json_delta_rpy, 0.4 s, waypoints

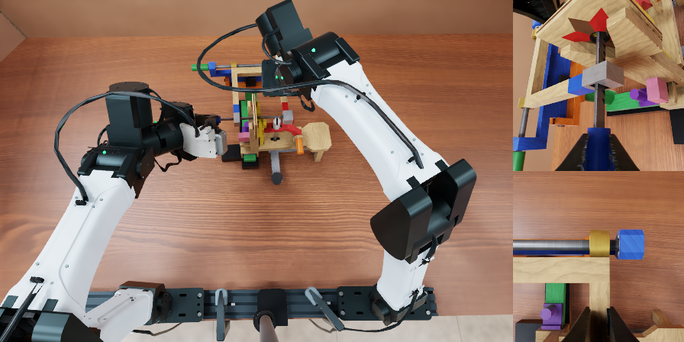R 454 -30 203, 48 6 -88, 6 -100 -4, 12. L 360 117 209, 54 -64 -54, -72 -1 -70, 13. Camera 62 30 787, 31 0 -95, -1 -100 0

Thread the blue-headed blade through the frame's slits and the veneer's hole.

{"right": {"position": {"x": 0.4, "y": -2.3, "z": 0.4}, "rotation": {"roll": 0.0, "pitch": -0.1, "yaw": -0.1}, "grip": 0.00}, "left": {"position": {"x": 0.0, "y": -3.7, "z": 0.0}, "rotation": {"roll": -0.2, "pitch": 0.0, "yaw": 0.1}, "grip": 0.01}}
